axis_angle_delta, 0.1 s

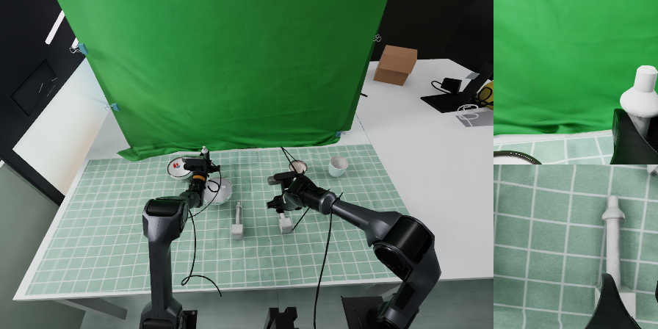R 343 -59 98, 32 5 -95, 16 -99 0, 34. L 592 240 105, 99 -10 -5, -10 -99 0, 16. Camera -84 70 855, 64 0 -77, -3 -100 -2

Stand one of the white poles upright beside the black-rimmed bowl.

right gripper: 3.4
left position: 0.0 0.0 -0.1; rotation: 0.03 1.00 -0.01 0.4; gripper: 4.5
